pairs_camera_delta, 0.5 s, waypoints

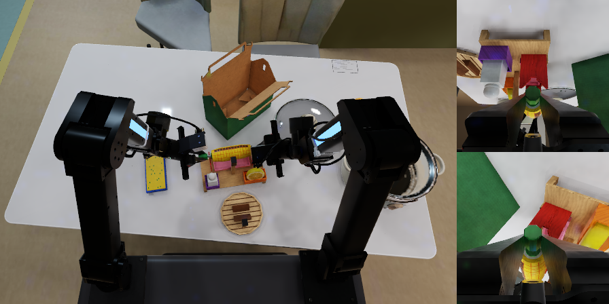R 103 -10 881, -56 -2 83, 13 98 11, 19. L -82 15 867, 69 19 70, -15 -90 40, 19. Camera 912, 0 -40 -92

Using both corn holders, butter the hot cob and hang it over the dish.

R: position x=-2 y=+9 z=+17 rotation rx=-0.4 ry=+0.5 rz=-0.1 grip=-19 | L: position x=+0 y=+6 z=+18 rotation rx=+0.0 ry=+0.3 rz=-0.6 grip=-19
